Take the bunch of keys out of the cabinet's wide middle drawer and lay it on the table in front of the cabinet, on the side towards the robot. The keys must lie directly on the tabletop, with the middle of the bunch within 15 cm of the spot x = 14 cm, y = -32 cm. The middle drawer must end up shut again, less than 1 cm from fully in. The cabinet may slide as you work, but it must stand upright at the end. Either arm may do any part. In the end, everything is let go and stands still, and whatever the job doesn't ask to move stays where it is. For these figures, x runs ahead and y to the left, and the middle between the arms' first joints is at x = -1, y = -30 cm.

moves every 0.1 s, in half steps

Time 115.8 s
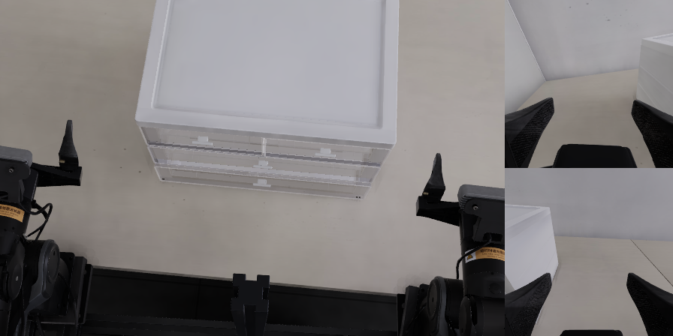C570 R581697323514524596599494487100 L427694339502520598598518494099

L512508499486506497460
L522516498473514495460
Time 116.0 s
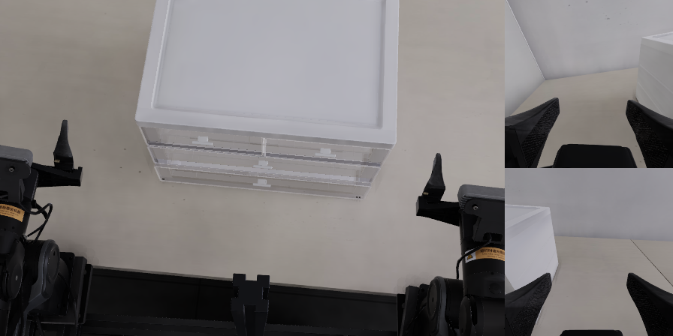C570 R581697323514524596599494487100 L427694338503521598598518493085

L532522495461518494466
L535524493457518492485
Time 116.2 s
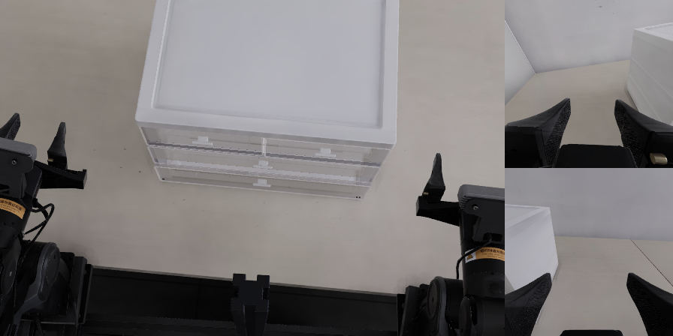C570 R581697323514524596599494487100 L431697338510533594598515485053

L535524491457518494495
L537524488455518494500
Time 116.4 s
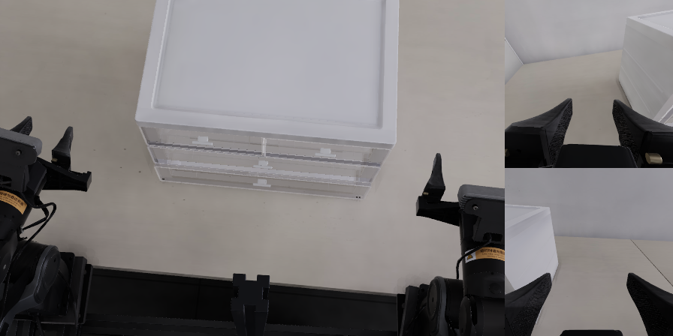C570 R581697323514524596599494487100 L434699337515544588597511478050

L541524488455516494500
L545524486455514494500
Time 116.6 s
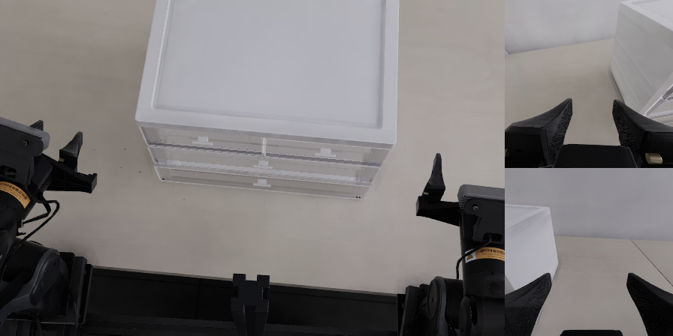C570 R581697323514524596599494487100 L437700336519555582596507473050

L551522483453516494500
L541516486468508497500
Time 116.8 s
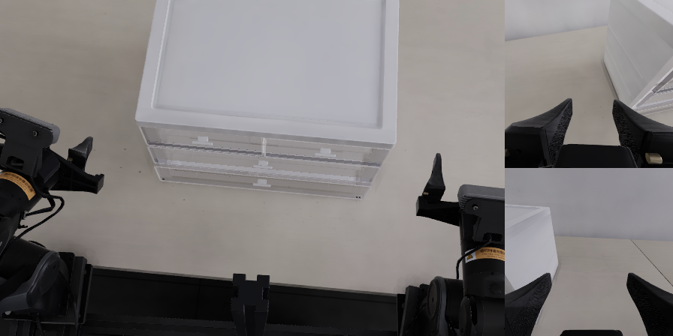C570 R581697323514524596599494487100 L440702334523564574595503468050

L548514481468504497500
L562514478466500501500
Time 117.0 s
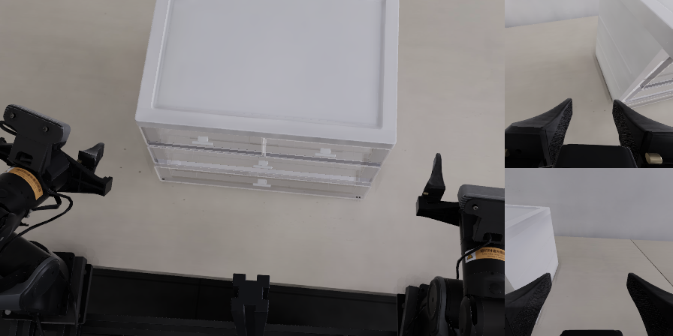C570 R581697323514524596599494487100 L445704332527570566593498464050

L574512477464496505500
L565506484473492507500
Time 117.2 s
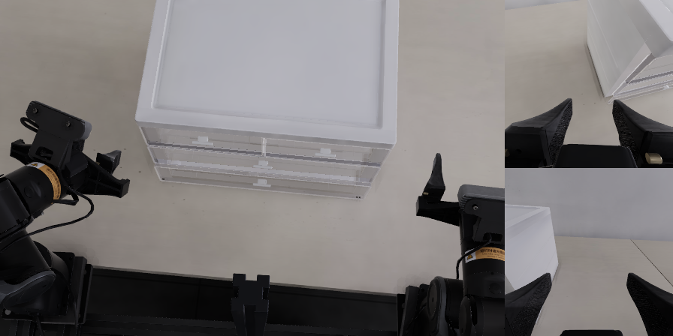C570 R581697323514524596599494487100 L451705330526577559593496464050

L567504484478490506500
L571508481480490506500
